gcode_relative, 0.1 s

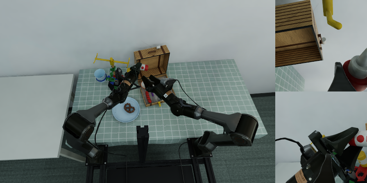R 298 -18 318, 83 55 2, 46 -66 -59, 55. L 398 23 289, 86 -52 -1, -7 -15 99, 34. Camera -155 49 981, 50 -1 -87, -7 -100 -2

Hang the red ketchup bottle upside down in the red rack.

T1 G91 G1 X8.9 Y10.0 Z3.8 A3.7 B1.1 C-1.3 S49.5
T2 G91 G1 X2.9 Y11.2 Z5.8 A-4.0 B1.2 C1.1 S0.0
